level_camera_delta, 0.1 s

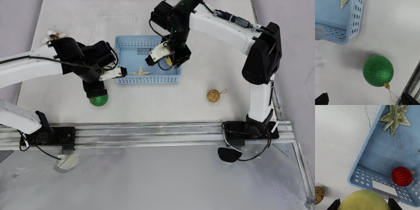R 61 709 474, -7 100 1, -46 -4 89, 56. L -212 719 385, 1 97 25, 21 24 -95, 89. Camera 876, 0 93 38, 100 0 0

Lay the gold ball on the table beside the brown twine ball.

R539506438491516491493 L519505531504472495501
